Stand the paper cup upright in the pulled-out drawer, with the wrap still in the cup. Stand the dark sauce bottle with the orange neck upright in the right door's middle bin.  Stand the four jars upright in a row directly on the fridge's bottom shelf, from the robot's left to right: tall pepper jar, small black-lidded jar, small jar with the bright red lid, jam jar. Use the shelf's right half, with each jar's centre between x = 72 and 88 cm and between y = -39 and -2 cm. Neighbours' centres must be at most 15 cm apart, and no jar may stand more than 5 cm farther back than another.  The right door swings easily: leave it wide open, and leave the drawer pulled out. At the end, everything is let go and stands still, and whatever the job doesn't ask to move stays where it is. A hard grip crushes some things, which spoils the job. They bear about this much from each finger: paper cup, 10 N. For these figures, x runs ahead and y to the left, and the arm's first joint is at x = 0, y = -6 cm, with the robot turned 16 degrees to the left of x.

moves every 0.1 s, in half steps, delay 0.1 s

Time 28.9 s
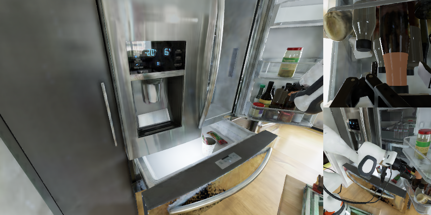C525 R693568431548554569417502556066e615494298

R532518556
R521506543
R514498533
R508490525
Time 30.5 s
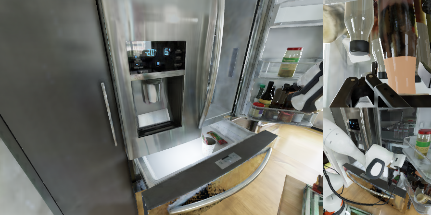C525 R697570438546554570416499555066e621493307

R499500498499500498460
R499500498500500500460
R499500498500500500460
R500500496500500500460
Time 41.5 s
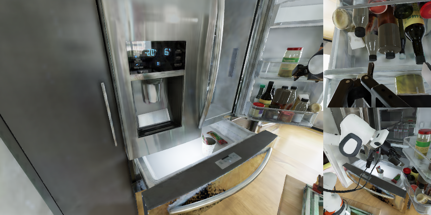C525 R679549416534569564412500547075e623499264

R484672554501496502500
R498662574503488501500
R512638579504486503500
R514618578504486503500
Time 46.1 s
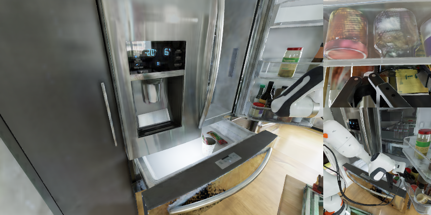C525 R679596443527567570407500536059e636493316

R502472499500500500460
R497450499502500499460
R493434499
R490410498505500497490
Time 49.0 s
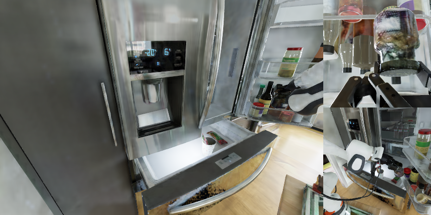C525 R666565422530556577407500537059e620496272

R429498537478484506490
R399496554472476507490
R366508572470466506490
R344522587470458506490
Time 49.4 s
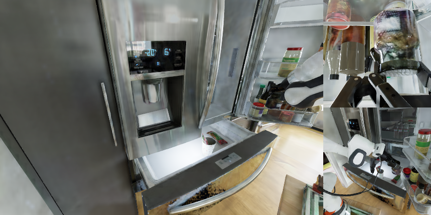C525 R653565425522566572404501529059e625495273

R335546596476454505490
R334566601483452506490
R335584600491452504490
R335592600500452504490
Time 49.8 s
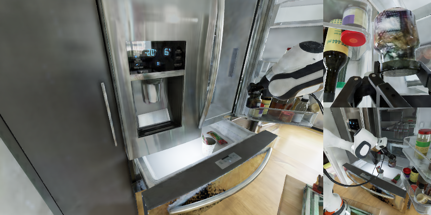C525 R628571435506573568400502507059e632492284

R335596600507452505490
R333600599511452504490
R337598604511454504490
R342594608513454505490
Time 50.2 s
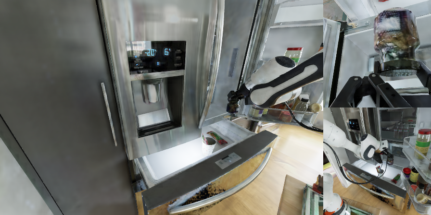C525 R604585445489571569401501484059e634491304

R366582621512464505490
R382576629511472504490
R408566640508482503490
R424558650507490501490
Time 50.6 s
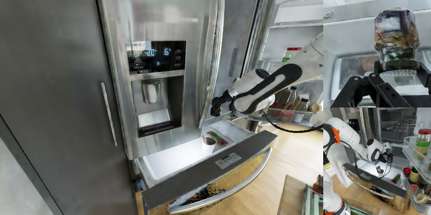C525 R586595458477569568405499468059e633497326

R444550641507494501490
R455548627507496501490
R466548594
R475546568
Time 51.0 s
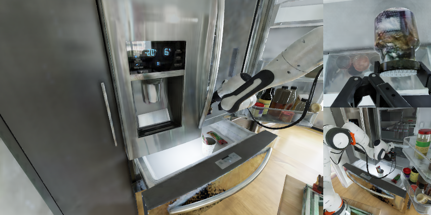C525 R580600474475568569406500466059e629504340

R484544545
R488542530
R493532521
R494524519
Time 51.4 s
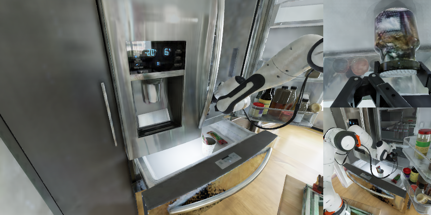C525 R579605477475568569406500466059e628508345

R494516516
R494512516
R495512513
R495512513
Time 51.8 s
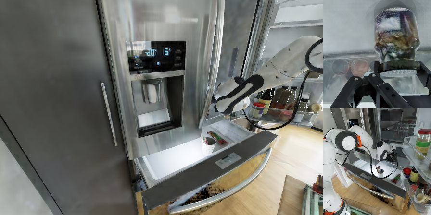C525 R579606478475568569406500466059e627509347

R495512512
R495510509
R499506507
hold
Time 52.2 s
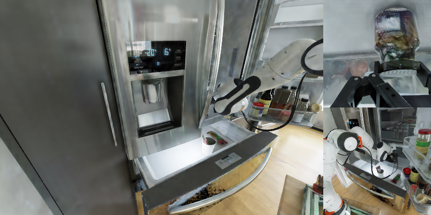C525 R578608479474567570406500465059e627510348

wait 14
R500498496
R498498496
R498498496
R498498496
R498500496
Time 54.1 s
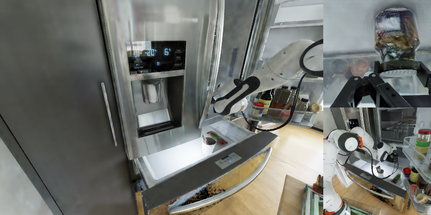C525 R578607480474566570406500466059e627511348

R500502496
R500502496
R500502496
R500502496497500499514
R500500496497500499511
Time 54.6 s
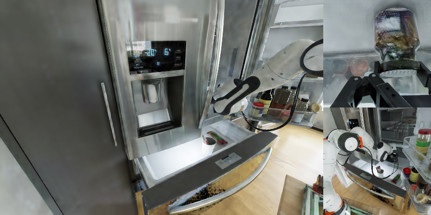C525 R578607480474567570406500465059e627511348

R501500497497500499511
R501502497497500499505
R506498484
R511490472
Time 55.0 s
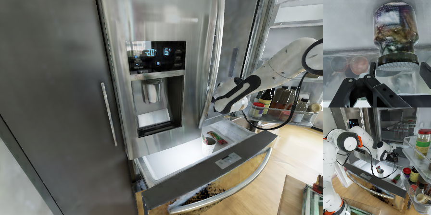C525 R578605479474567570406500465070e627509346

R517470456
R522452440
R526442416495504498500
R530436397490506498500
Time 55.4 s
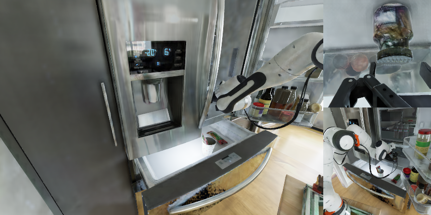C525 R580599474474567570406500465070e629504340

R534430365485510496500
R536424340480512496500
R561426328480522496500
R585428327480532496500
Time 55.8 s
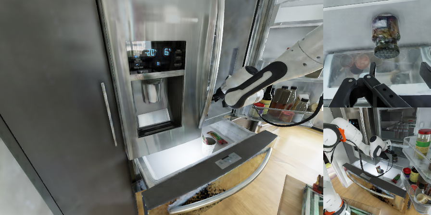C525 R584589455479573565405500469070e632495321

R633446353488548497500
R664462380492558497500
R687480413497566499500
R692492437500570500500
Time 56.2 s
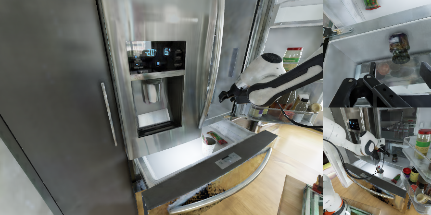C525 R605582436497578563400501495070e637490297

R689496454503570501500
R686498462504572500500
R676496472508568498500
R667494481510566497500
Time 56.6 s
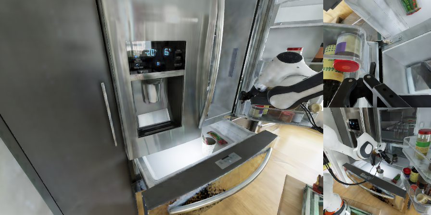C525 R635582429521578560405502531070e634491286

R651494491512562497500
R642494500513558494500
R636496509514554493500
R631494518515554490500
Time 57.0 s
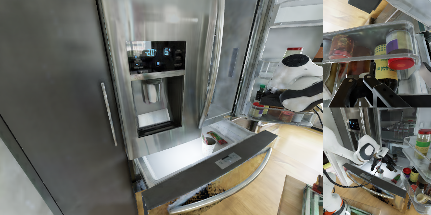C525 R659583425541574553419503559070e628492285

R632492529517554489500
R630494539517552489500
R618498545516548492500
R609502549515544495500
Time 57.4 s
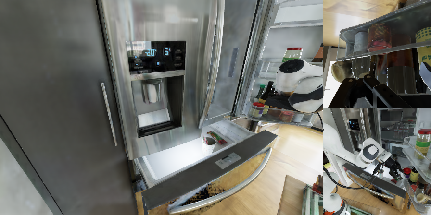C525 R681583424562567542440505580070e625492291

R581504552514532497500
R557504552512522501500
R528504549510512502500
R510502544508504503500
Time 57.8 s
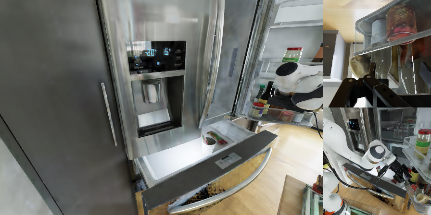C525 R692583425569563534453503588070e629491298

R500500540506500504500
R497500535
R496500533
R496500533
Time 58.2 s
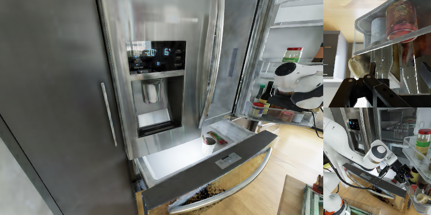C525 R693583426570563534454502589070e630491300

R497502530
R500504522
R500504513
R500502504
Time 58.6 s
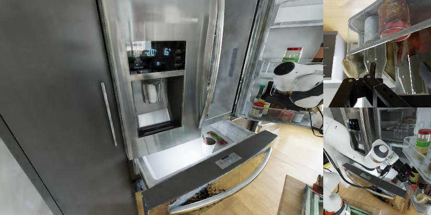C525 R692583430569563536454500589070e632491302

hold
R498496496
R498496496
R498496496
R498496496
R498496496
R498496496
R500496496
R500498496
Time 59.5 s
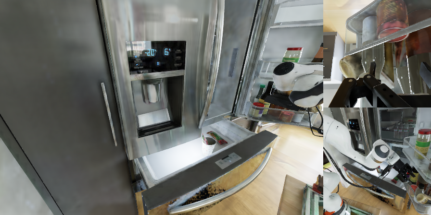C525 R692583431568563536454500589070e633491303

R500500496
R500502496
R500504496
R500504496
R498502496
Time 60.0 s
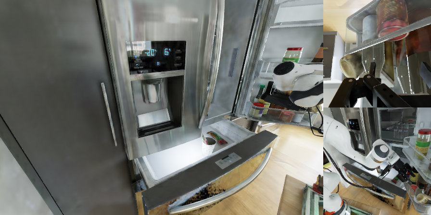C525 R692583430569563536454500589070e632491303

hold
hold
hold
hold
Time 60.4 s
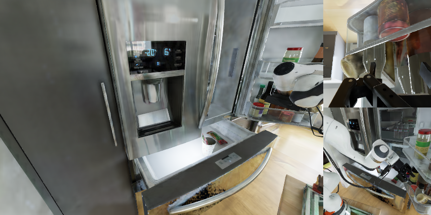C525 R692583430569563536453500588070e632491303

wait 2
R500502500500500500460
R500502500500500500460
R509510505500500500460
R515516508500500500460
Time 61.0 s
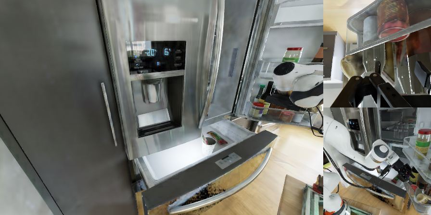C525 R692583430569563536453500588047e632491303

R524524513500500500460
R529534519500500500463
R530540525501500502473
R533540531502502504483
